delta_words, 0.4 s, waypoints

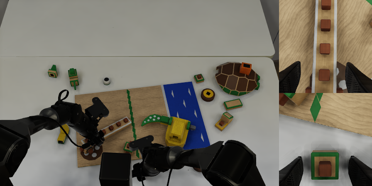R 31 1067 444, -9 97 24, 93 -1 37, 54. L -146 1021 553, 25 95 20, 61 0 -79, 55. Camera 1082, 0 82 58, 100 0 0

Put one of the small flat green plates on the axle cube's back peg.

R up 2 away 2 tipaway 0 open 1 L right 7 down 25 away 2 tipaway 0 open 1
